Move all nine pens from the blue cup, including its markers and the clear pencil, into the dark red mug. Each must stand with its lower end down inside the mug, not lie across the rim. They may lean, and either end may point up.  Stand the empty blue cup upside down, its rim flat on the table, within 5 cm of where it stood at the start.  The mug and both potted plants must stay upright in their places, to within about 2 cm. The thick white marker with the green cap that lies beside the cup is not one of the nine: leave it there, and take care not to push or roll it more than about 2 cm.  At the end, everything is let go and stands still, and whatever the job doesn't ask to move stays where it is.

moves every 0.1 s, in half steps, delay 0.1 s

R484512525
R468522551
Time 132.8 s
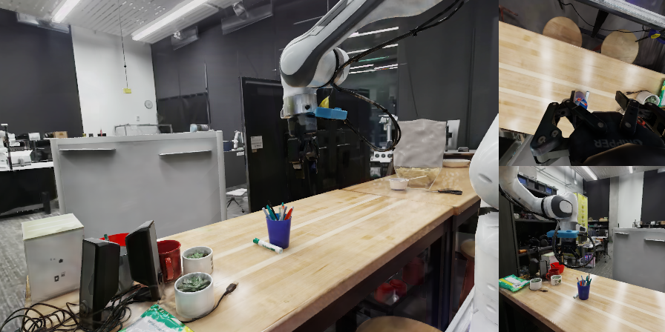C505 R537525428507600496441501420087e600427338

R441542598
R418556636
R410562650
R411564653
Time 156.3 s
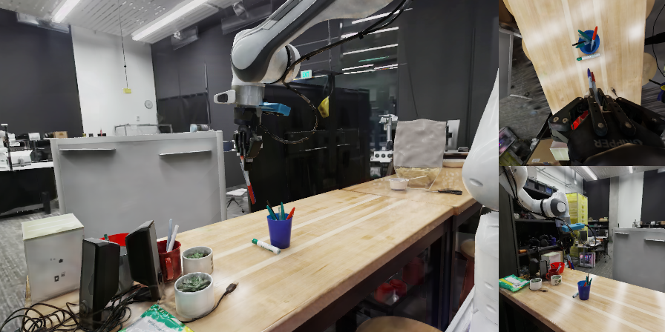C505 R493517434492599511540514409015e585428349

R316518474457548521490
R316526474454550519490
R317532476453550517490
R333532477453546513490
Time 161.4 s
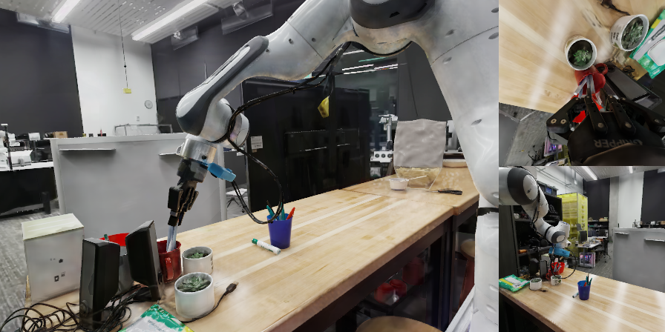C505 R447548419465592482482475405026e561441372

R606420582497510473500
R634448598499514460500
R647478605500520453500
R648498606501522448500
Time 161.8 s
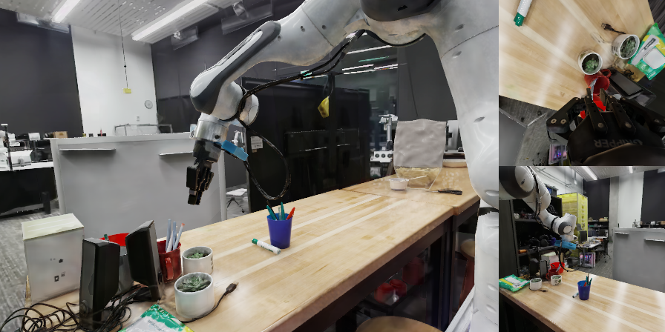C505 R461538431475595483476477406026e566439371

R647506605501524448500
R643510607503524448500
R639514609505524449504
R636518612505524449500
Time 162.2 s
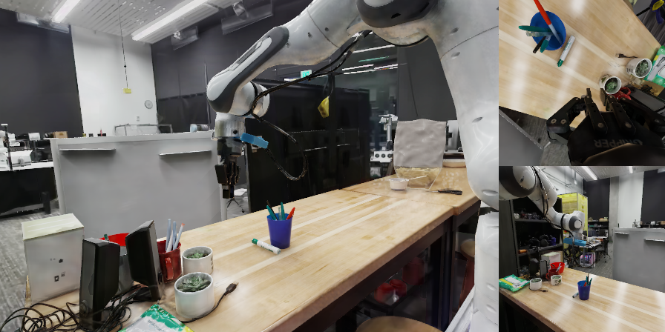C505 R484539445497599485462485409026e567439374

R623520602507524453500
R611520596506522458500
R582514575508518466500
R561508559506514472500
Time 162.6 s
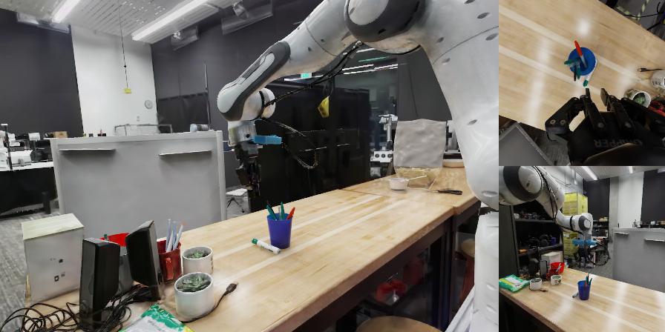C505 R503543459516598487453496412030e566442379

R535500540504510481500
R518496526502508487500
R510492520503508490500
R510492517504506491500
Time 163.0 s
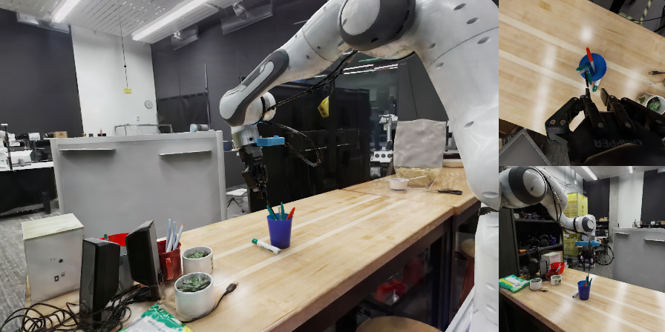C505 R508544463522597488450500413030e565444381

R510492517503506492500
R509492514503506492500
R506494512502504494500
R503498510
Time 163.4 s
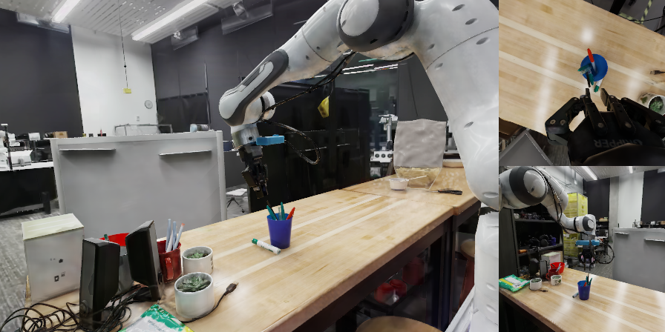C505 R509543464524596488449502414030e565445382

R502500507
hold
hold
hold
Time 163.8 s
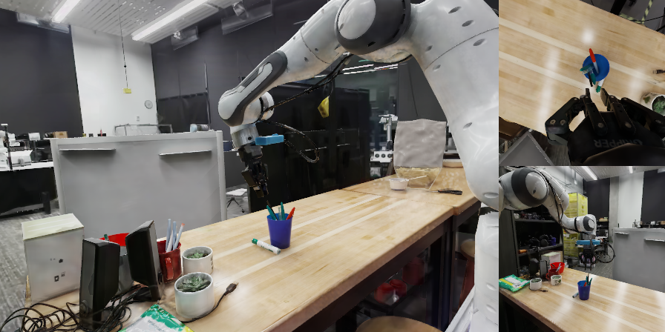C505 R509543465525596488448503415030e564445383

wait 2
R515504489504492515500
R531508481506484532500
R537524473507482535500
R541532461505484531500
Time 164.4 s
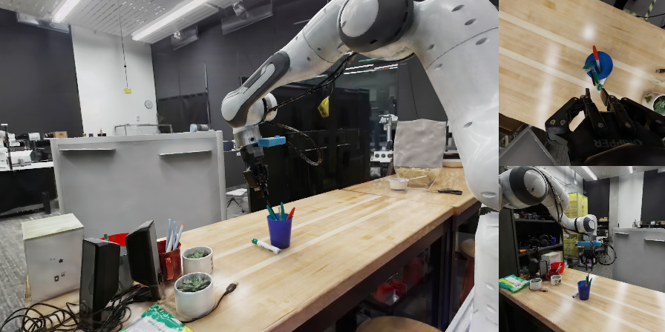C505 R510545467520598491450502413030e566444382

R532544456505490521500
R518556459502492514500
R507560463502494511500
R505558469500494510500
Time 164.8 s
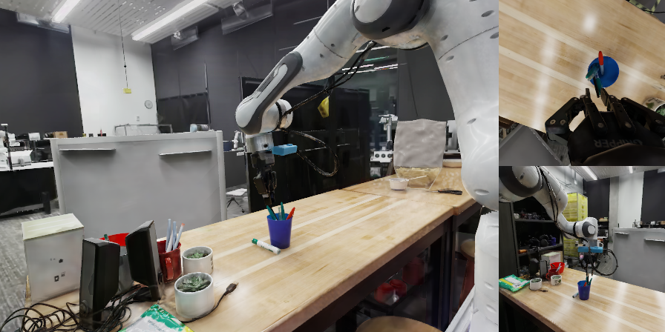C505 R514551465513599494454501411030e570440378

R508550469497496508500
R511548468495496506500
R512548467494496505500
R512548467495496504500
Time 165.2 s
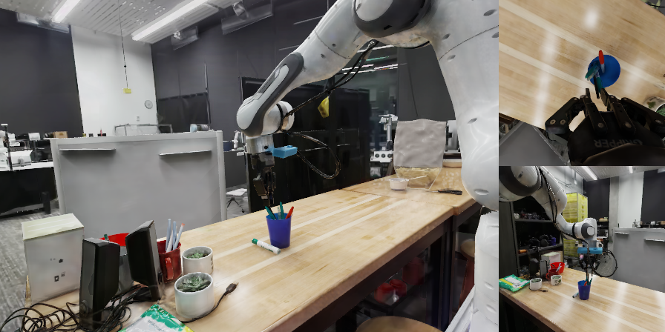C505 R514551466511599496454502411030e571440378

R514548468495496504500
R515548466495496504500
R515548466493496502470
R515548466493496502470
R515548466493496502473
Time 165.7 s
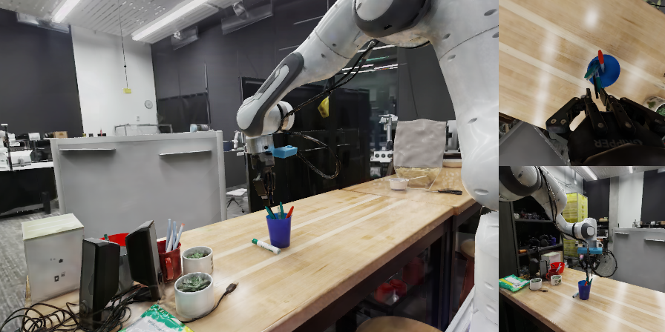C505 R513551466510599497454502411022e571440378

R516548467493498502483
R520548470493498502492
R520548470493498502494
R520548470493498502494
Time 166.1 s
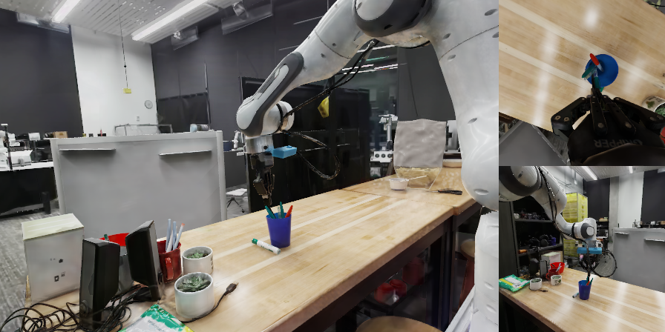C505 R513551465510599497454502411006e571440377

R520548470493498502494
R520548470493498502494
R520548470493498502494
R520548470493498502494
R520548470493498502494
R514528473493498502494
R509508477493498502494
R499476482493498502494
R489446487493498502494
R475408497495498504495
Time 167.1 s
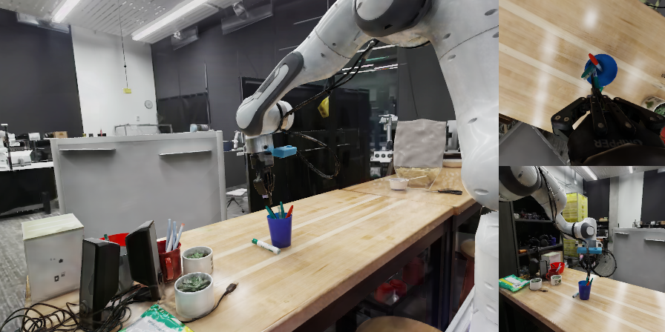C505 R513550465511599495454501411006e571439377

R463378503496496505495
R464372501498496506495
R467378498498498506495
R475408494496498505495
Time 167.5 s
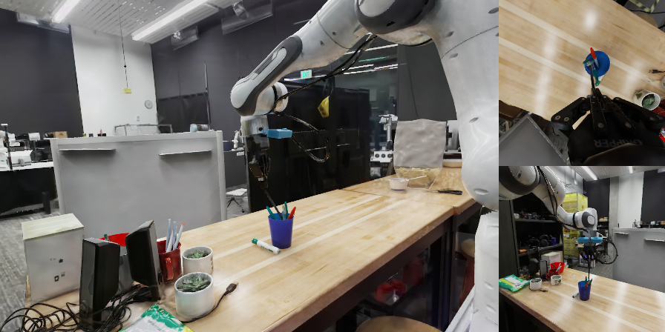C505 R510535467511599495455501411006e571439376

R481434491496498505495
R485466489496498505495
R488486489496498505495
R489496487496498505495
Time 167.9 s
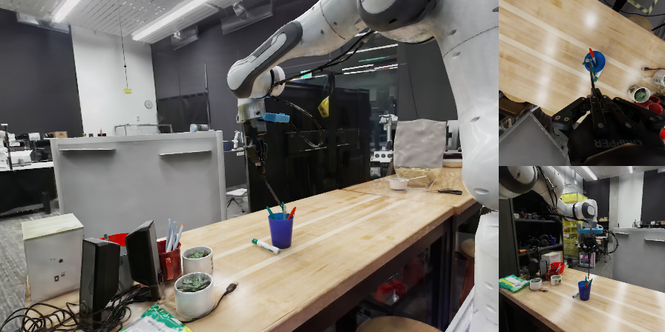C505 R508524467511599496455501411006e572438375

R489498487496498505495
R489498487496498505495
R489498487496498505495
R491498489
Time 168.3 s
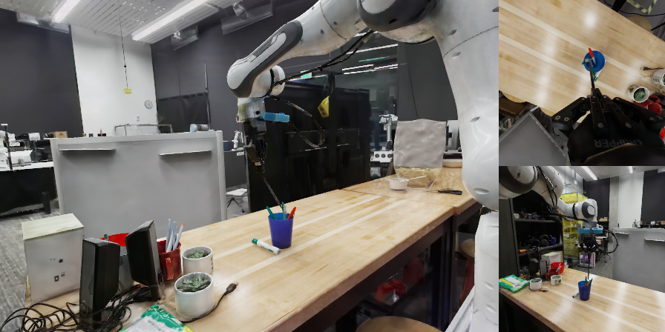C505 R508524467510599495454501411006e572438375

R496498492
R499498494
R502498497
R502498497
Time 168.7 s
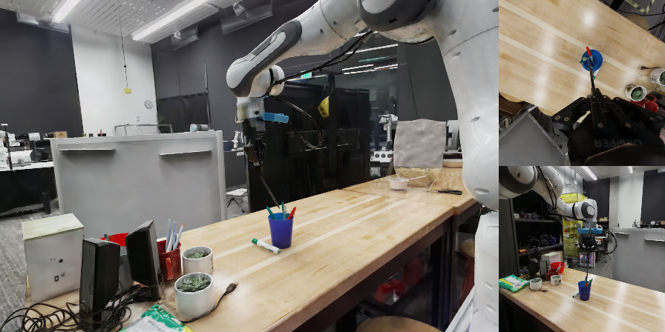C505 R507524466509599494455499411006e572438375

R504498498
R504498498
hold
hold
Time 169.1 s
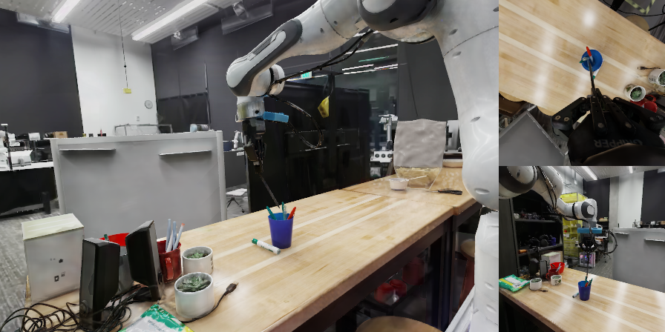C505 R507524466509599494455499410006e572438375

R503502500
R503502500
R503504500
R477498488502506504495
R452490477503512510495
R406480456506522519495
R369472442511532525495
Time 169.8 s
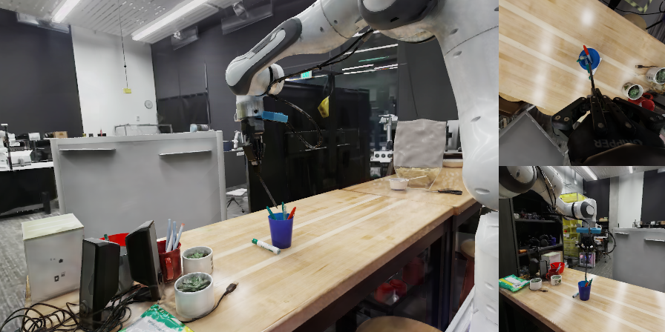C505 R503523464506600493454497411006e572438374

R348470431512536528495
R341472426512536528495
R341478426509538529495
R343484427508538530495
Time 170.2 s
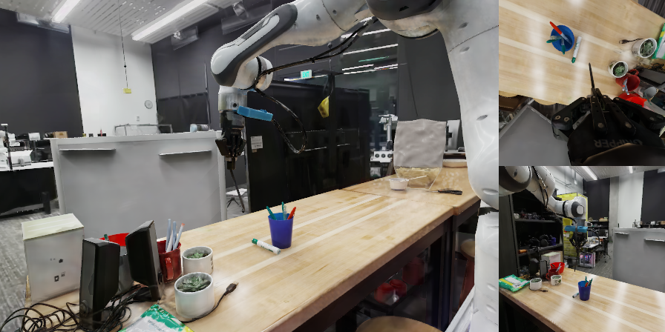C505 R481518453491600498442493419006e570436370

R344494428504540532495
R346500430504540532495
R360506437502538531495
R372512444499536529495
